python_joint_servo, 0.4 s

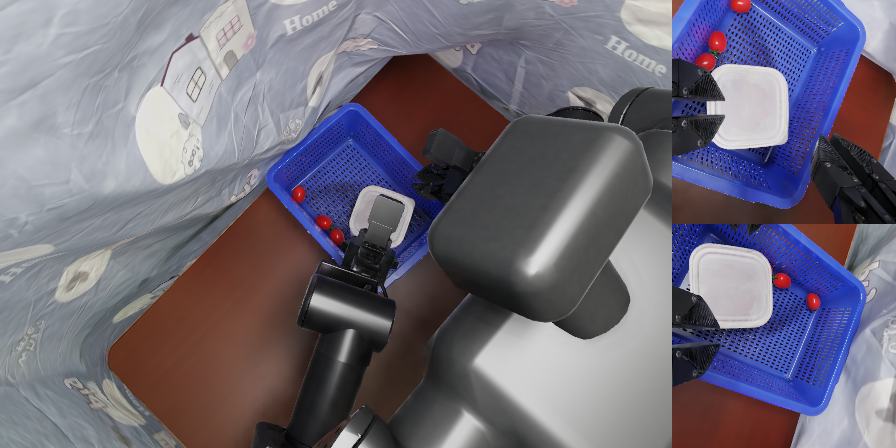R joints 41 -26 9 -143 -18 61 -9, 222 -179 199, 47 15 -87, 35 -94 3, 13. L joints -7 30 -60 -129 10 72 -5, 217 -42 182, 21 -45 -87, -93 -37 -2, 13. Camera 122 172 1273, 15 -16 -98, -73 -68 0
right.servo_j([0.715, -0.452, 0.160, -2.493, -0.308, 1.058, -0.161])
right.gripper.move(0.013)
left.servo_j([-0.117, 0.528, -1.043, -2.248, 0.178, 1.252, -0.085])
left.gripper.move(0.013)

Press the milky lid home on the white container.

right.gripper.move(0.012)
left.servo_j([-0.045, 0.658, -0.985, -2.387, 0.201, 1.258, -0.090])
left.gripper.move(0.030)
